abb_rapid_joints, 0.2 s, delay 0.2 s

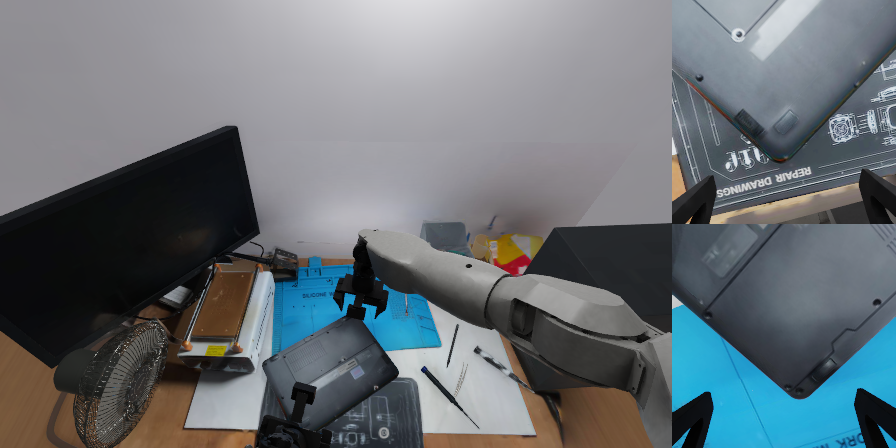R joints -60 -14 90 49 22 38 68, 620 -11 82, -22 6 -97, 24 97 0, 89. L joints -4 45 -49 -118 74 37 -55, 328 124 82, 38 -9 -92, -24 -97 0, 89. Torso joints -177. Base. Camera 157 61 875, 71 -1 -71, 0 -100 2
T_ROB_R: MoveAbsJ [-59.6,-14.0,90.3,49.4,21.8,37.9,68.2], vmax, fine, tool0;
T_ROB_R: g_MoveTo 89.0;
T_ROB_L: MoveAbsJ [-4.0,44.9,-49.5,-117.6,73.7,37.2,-54.7], vmax, fine, tool0;
T_ROB_L: g_MoveTo 89.3;
Set_torso [-176.8];
Set_base [0.0,0.0,0.0];

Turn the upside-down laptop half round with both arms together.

Set_base [19.0,7.4,0.0];
